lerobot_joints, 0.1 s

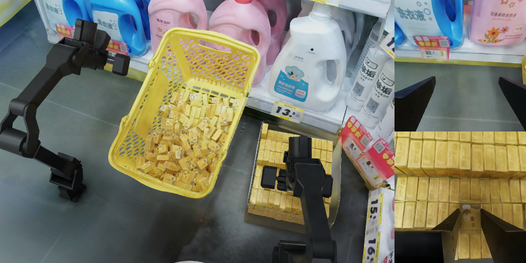R joints 18 54 44 -53 7 6, 219 -301 127, 47 2 -88, 16 -99 7, 23. L joints 1 70 73 -44 0 0, 352 357 277, 76 1 -65, 2 -100 0, 86. Camera -406 -253 1064, 58 24 -78, 38 -92 0
{"right_j1.pos": 18.1, "right_j2.pos": 53.8, "right_j3.pos": 43.8, "right_j4.pos": -53.0, "right_j5.pos": 7.3, "right_j6.pos": 6.2, "right_grip.pos": 27, "left_j1.pos": 1.1, "left_j2.pos": 69.7, "left_j3.pos": 73.1, "left_j4.pos": -43.8, "left_j5.pos": 0.2, "left_j6.pos": 0.2, "left_grip.pos": 100}

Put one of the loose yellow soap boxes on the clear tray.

{"right_j1.pos": 15.5, "right_j2.pos": 52.8, "right_j3.pos": 42.0, "right_j4.pos": -51.2, "right_j5.pos": 4.2, "right_j6.pos": 4.4, "right_grip.pos": 21, "left_j1.pos": 1.1, "left_j2.pos": 69.7, "left_j3.pos": 73.1, "left_j4.pos": -43.8, "left_j5.pos": 0.2, "left_j6.pos": 0.2, "left_grip.pos": 100}
